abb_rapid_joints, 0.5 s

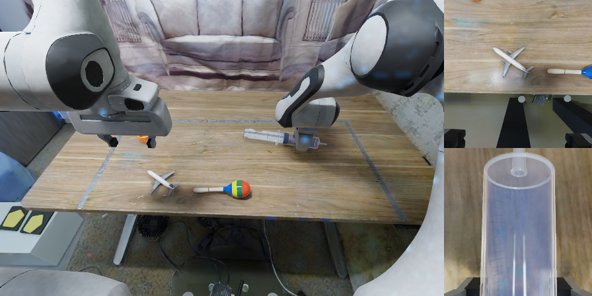R joints -1 40 -1 -111 1 151 140, 612 -265 28, 0 0 -100, -99 13 0, 47. L joints -1 -37 0 -159 -1 120 46, 326 239 298, -2 -1 -100, -3 -100 1, 78. Camera -6 17 637, 68 3 -73, 3 -100 -1
T_ROB_R: MoveAbsJ [-0.7,39.5,-0.6,-111.2,0.6,150.6,140.5], vmax, fine, tool0;
T_ROB_R: g_MoveTo 47.5;
T_ROB_L: MoveAbsJ [-1.0,-37.5,-0.3,-159.4,-0.8,120.4,45.8], vmax, fine, tool0;
T_ROB_L: g_MoveTo 77.6;

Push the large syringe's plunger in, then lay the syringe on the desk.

T_ROB_R: MoveAbsJ [-0.7,36.3,-0.6,-112.2,0.6,148.4,140.5], vmax, fine, tool0;
T_ROB_R: g_MoveTo 4.1;
T_ROB_L: MoveAbsJ [-5.4,-29.8,2.7,-157.7,-3.6,130.0,56.4], vmax, fine, tool0;
T_ROB_L: g_MoveTo 0.0;
